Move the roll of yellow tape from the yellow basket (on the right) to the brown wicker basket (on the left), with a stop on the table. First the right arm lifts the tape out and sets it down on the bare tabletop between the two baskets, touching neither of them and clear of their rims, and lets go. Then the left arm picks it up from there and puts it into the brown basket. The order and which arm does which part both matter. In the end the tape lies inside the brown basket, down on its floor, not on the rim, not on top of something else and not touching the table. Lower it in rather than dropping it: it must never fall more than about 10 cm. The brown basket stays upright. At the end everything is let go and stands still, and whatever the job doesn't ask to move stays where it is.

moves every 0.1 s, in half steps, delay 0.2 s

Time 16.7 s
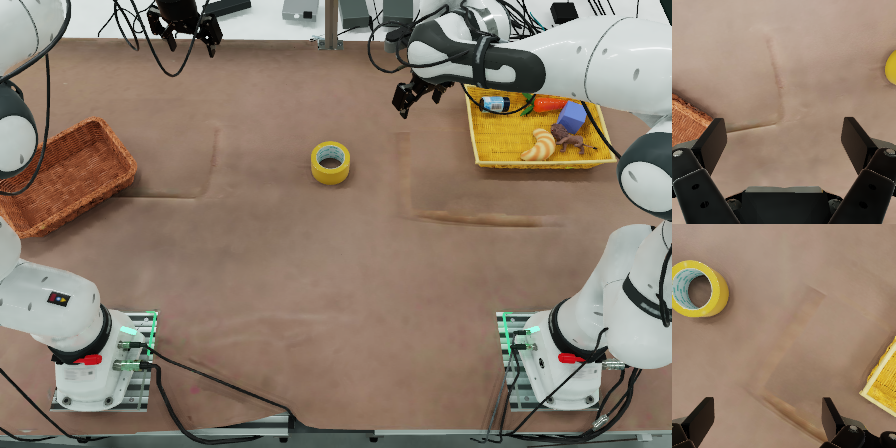C563 R553714433500600500587500549088e613614335 L429701458501600501598499478088e383616347

L743708455502498504500e619592574
L695664459e599576555
L705688431e615592548
L675674426e608590533
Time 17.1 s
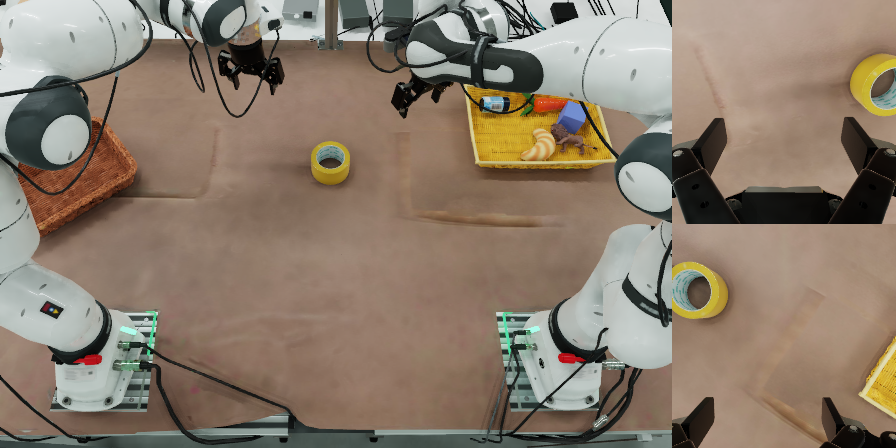C563 R553714433500600500587500549088e613614336 L461728453502600499598498479088e396625357

L633638442502496504500e586576521
L578584469e556550513
L532532502
L504498524506498502500
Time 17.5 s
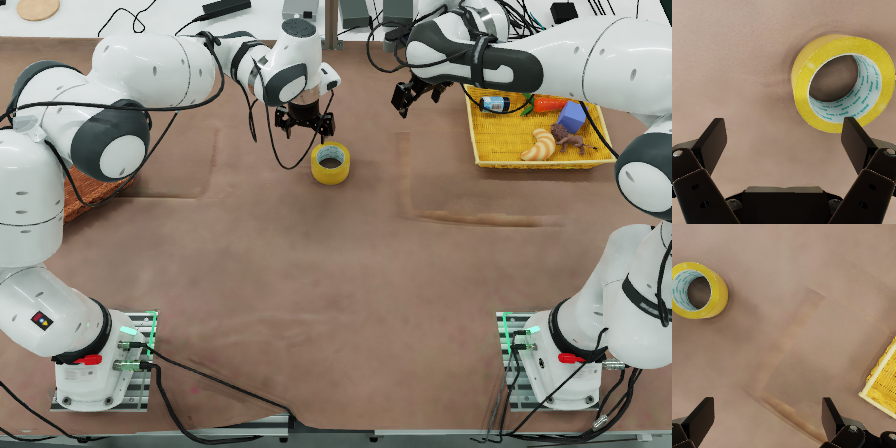C563 R553714433500600500587500549088e613614336 L488755439501600498598499478088e411637362

L494484526506498500500
L494486518
L496490510
L496492504
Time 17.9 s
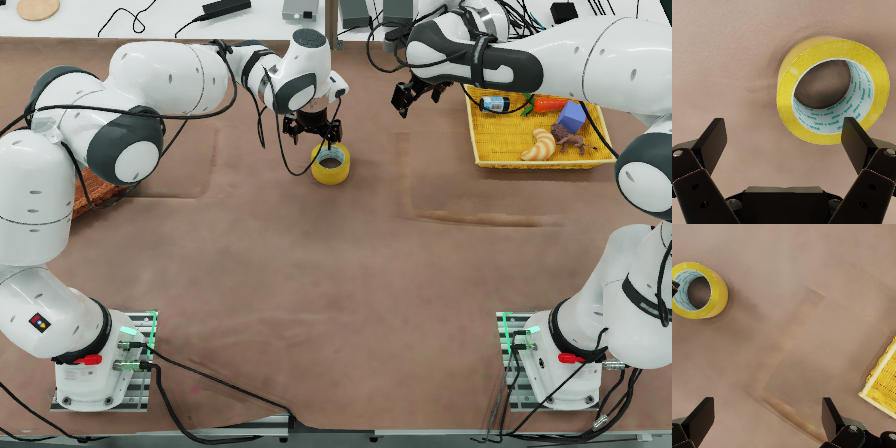C563 R553714433500600500587500549088e613614336 L491758439501600498598499479088e414640363

L496494502
L496496500
L498496498
L498498498
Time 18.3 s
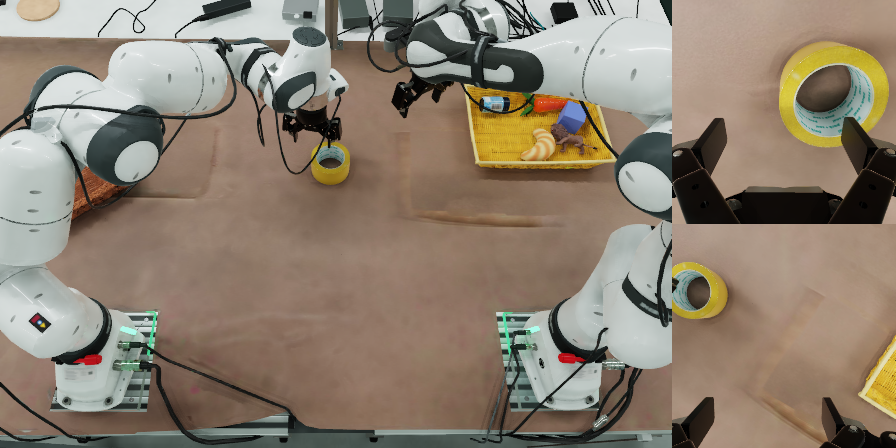C563 R553714433500600500587500549088e613614336 L490757441500600499598500478088e414640364

L498500496
L498500496
L498502496
L498502496
L498502496
L498502496
L498500496
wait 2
